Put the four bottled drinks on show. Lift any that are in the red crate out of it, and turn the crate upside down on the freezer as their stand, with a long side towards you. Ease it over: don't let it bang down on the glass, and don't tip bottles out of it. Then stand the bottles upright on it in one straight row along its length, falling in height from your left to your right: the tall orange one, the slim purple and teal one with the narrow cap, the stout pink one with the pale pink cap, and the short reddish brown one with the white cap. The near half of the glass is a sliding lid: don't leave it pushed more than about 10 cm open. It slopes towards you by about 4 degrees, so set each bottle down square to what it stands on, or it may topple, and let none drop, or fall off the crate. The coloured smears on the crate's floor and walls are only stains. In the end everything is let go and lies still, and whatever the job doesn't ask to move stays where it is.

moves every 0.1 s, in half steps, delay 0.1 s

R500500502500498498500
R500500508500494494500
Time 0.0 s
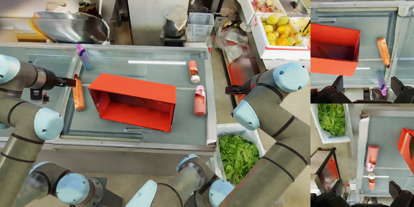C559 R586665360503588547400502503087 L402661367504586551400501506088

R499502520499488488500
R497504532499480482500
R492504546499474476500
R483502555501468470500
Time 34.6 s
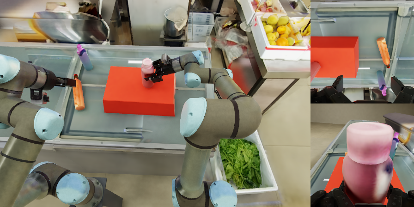C559 R482711423412547506504494600069 L402661367504586551400501506088

R500506498
R500506498
R500506498
R500506500
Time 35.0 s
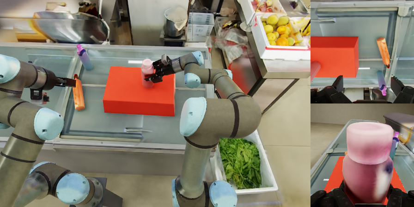C559 R482712423412547506504494600069 L402661367504586551400501506088

R500506500
R500506500
R500506498
R500506498
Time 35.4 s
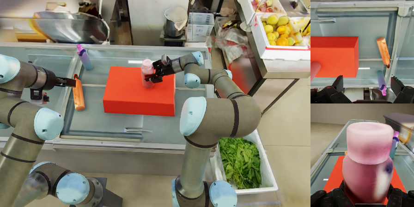C559 R482713423412547506504494600069 L402661367504586551400501506088

R500506498
R500506500
R500506500
R500506498
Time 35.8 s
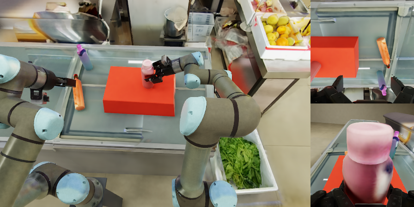C559 R482713423412547506504494600069 L402661367504586551400501506088

R500500500
hold
hold
hold
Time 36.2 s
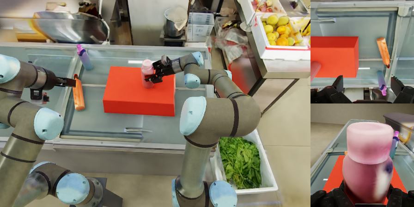C559 R482713423412547506504494600069 L402661367504586551400501506088

hold
R500500500500500500519
R500500500500500500519
R500500500500500500519
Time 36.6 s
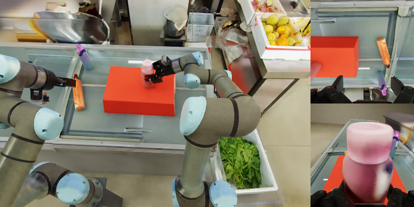C559 R482713423412547506504494600075 L402661367504586551400501506088

R500500500500500500513
hold
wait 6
R530464497
R562430495
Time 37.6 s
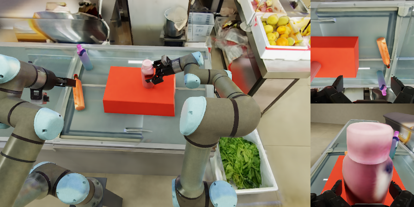C559 R482712423412547505504495600088 L402661367504586551400501506088

R586400496
R586402496
R556408499
R528414501
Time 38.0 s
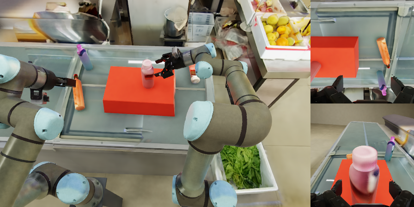C559 R497695422412547506504495600088 L402661367504586551400501506088

R525414517492508492500
R547410530485514483500
R564410541479518479500
R566410541479518479500
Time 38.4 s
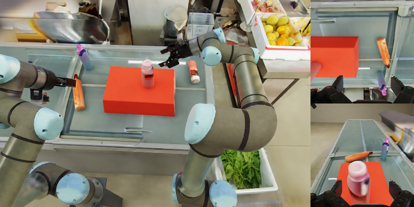C559 R503678427416554508510502599088 L402661367504586551400501506088

R560424539481516481500
R552434534483514483500
R531464519490508492500
R514486509496504496500
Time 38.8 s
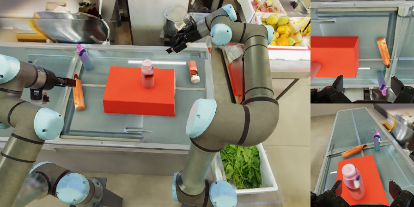C559 R513665433423564508520511597088 L402661367504586551400501506088

hold
hold
hold
hold
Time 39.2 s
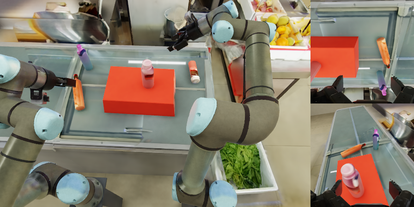C559 R513666433423564509520511597088 L402661367504586551400501506088

R504506502498502500500
R510522510494504496500
R521546521490510492500
R532574536487516485500
R542596544485522481500
R554616553481528479500
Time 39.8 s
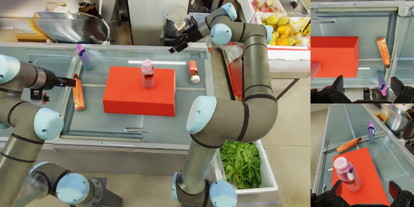C559 R518677438430570510530516594088 L402661367504586551400501506088

R561630557479534477500
R569640563479540475500
R577646566479544473500
R581648564481548473500
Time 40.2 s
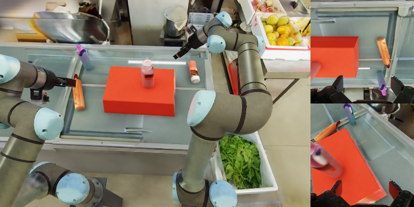C559 R530701450445582516554520582088 L402661367504586551400501506088

R583648562483552473500
R585644558487556473500
R586638554491558476500
R584628546495558480500
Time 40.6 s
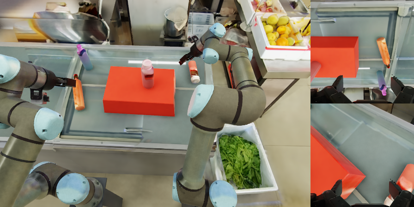C559 R546727461467591524582515556088 L402661367504586551400501506088

R578616540499556482500
R575602531501554484500
R569588525503550486500
R557574519502544490500
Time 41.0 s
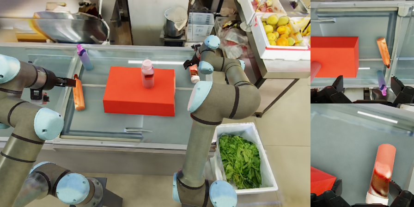C559 R560746468487594533597505524088 L402661367504586551400501506088

R545560514504536492500
R534546510502526494500
R520530505502516496500
R508516500500506498500
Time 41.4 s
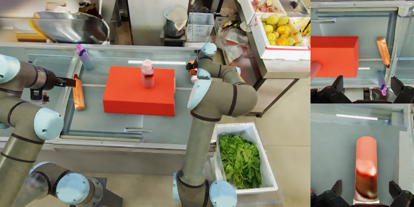C559 R567755470498593536600500506088 L402661367504586551400501506088

R502504500
R500504498
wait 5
R500514504500500500495
R500524510500500500495
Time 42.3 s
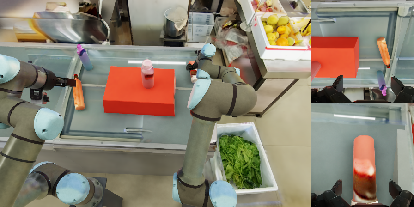C559 R567756470498593536600500505087 L402661367504586551400501506088

R499530514
R497526516
R497524512
R499524514
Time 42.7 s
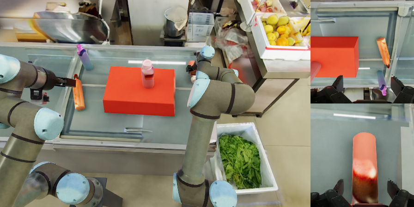C559 R567762472498593536600500506083 L402661367504586551400501506088

R499524514
R499528516
R499528514
R499524512
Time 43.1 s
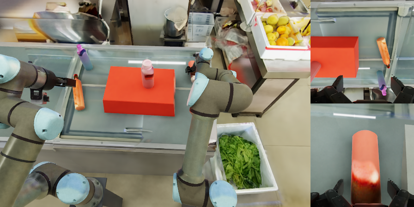C559 R567767474498593536600500506083 L402661367504586551400501506088

R500512508500500500460
R500502506500500500460
R500496504500500500460
R500498502502500500460
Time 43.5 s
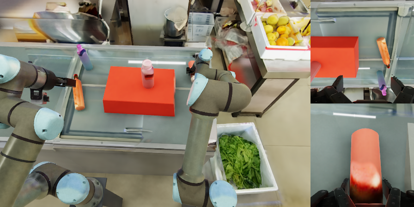C559 R567769475498593536600500506055 L402661367504586551400501506088

R500498502502500500460
R500498502502500500460
R500498500500500500460
hold
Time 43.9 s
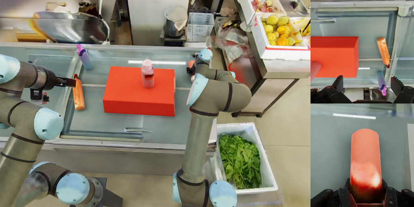C559 R567769475498593536600500506054 L402661367504586551400501506088

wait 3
R498468498498500502490
R496438496
R475404481493508512490
R460396466491514520490
R442394453485520525490
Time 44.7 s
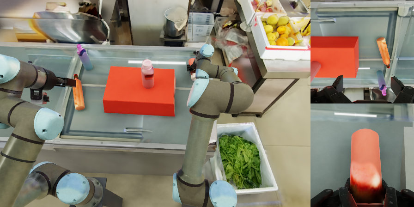C559 R563756471493595532600507501054 L402661367504586551400501506088

R442396451485518525490
R440398451485518525490
R440394451485518527490
R440396451485520527490
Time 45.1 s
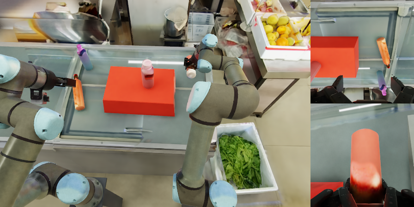C559 R552739462481595523597522488054 L402661367504586551400501506088

R440396451485520527490
R440396451485518525490
R440396451485518525490
R440396451485518525490
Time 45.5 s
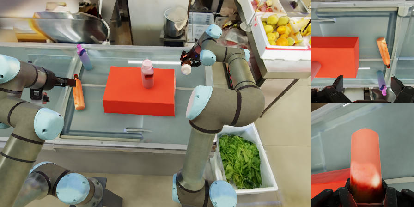C559 R541721452467593516589536473054 L402661367504586551400501506088

R440396449485518527490
R440396449485518527490
R440396449485518527490
R448406456487518523490
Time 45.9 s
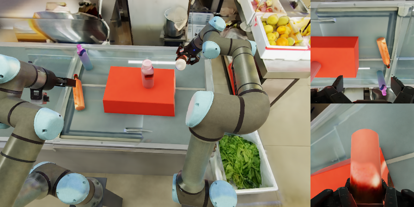C559 R530703443453588511578547459054 L402661367504586551400501506088

R454416462489516520490
R475450479493508512490
R488476491498502504490
R500494502
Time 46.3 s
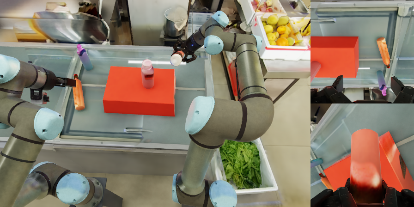C559 R524693438446584509571551452054 L402661367504586551400501506088

hold
hold
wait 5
R494506494496504506490
R479522483483516517490
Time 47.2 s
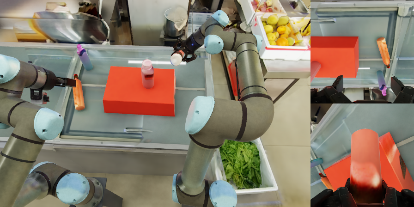C559 R524693438446584509571551451054 L402661367504586551400501506088

R460544464464530534490
R444558451446542550490
R439560443433550559490
R440554445423556563490
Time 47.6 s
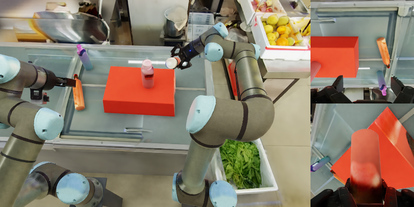C559 R515702431426567502541548423054 L402661367504586551400501506088

R448544452421554558490
R460532462427548555490
R475524475442538543490
R489514485461526528490
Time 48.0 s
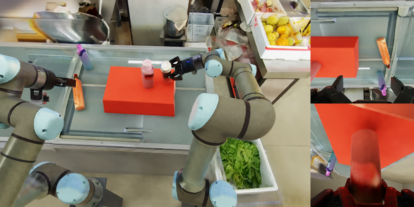C559 R507708424408538504501514401054 L402661367504586551400501506088

R496508494481510511490
R500504496496502504490
hold
hold
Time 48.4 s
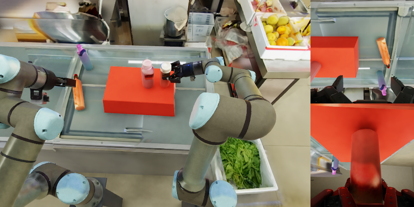C559 R506709423406534506496507400054 L402661367504586551400501506088

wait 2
R500504500
R500506500
R500506500
R500506500
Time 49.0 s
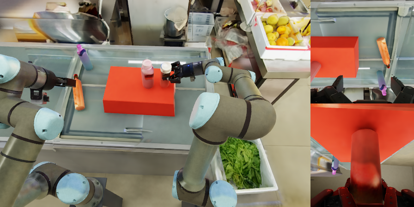C559 R506709423406534506496506400054 L402661367504586551400501506088

R500506500
R500506502
R500506500
R500506502
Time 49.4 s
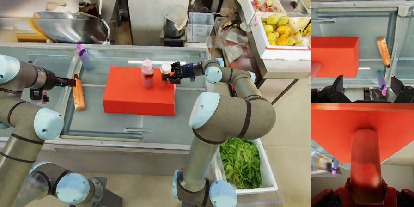C559 R506710423406534506496506400054 L402661367504586551400501506088

R500506500
R500506502
R500506500
R500506502
